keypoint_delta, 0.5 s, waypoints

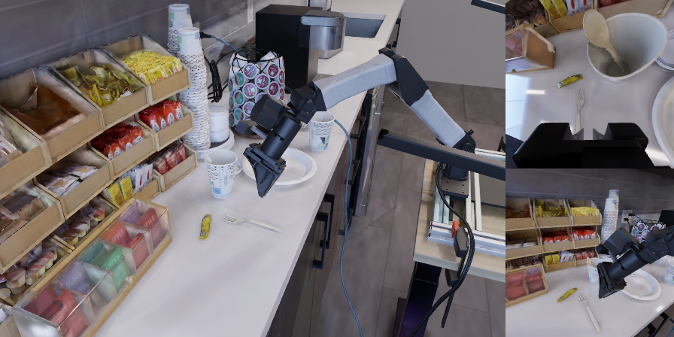R 27 613 932, -54 83 -16, 30 36 89, 17. Camera 681, 0 50 86, 100 0 0

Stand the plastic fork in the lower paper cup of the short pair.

R483513471496496494499501501
